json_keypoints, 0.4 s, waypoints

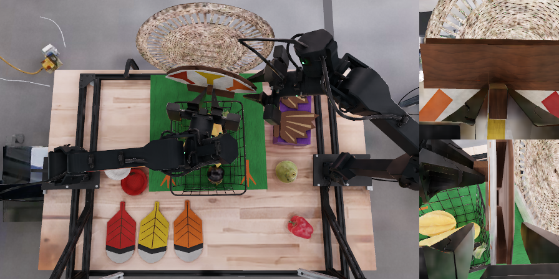R 206 -108 338, 14 78 -61, 98 -20 -3, 37. L 201 -7 320, 94 -20 -28, 19 98 -4, 14. Camera -2 -3 920, 13 -1 -99, 0 -100 1
{"right": {"points": [189.9, -201.4, 411.7, 178.2, -102.3, 339.2, 234.1, -113.6, 337.2]}, "left": {"points": [88.9, 17.0, 354.1, 204.8, 9.7, 319.3, 198.1, -23.7, 320.8]}}

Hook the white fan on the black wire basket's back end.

{"right": {"points": [190.5, -201.6, 411.2, 196.7, -105.7, 338.6, 216.3, -109.7, 337.9]}, "left": {"points": [88.6, 16.8, 353.8, 203.1, 2.6, 319.3, 199.2, -17.0, 320.1]}}
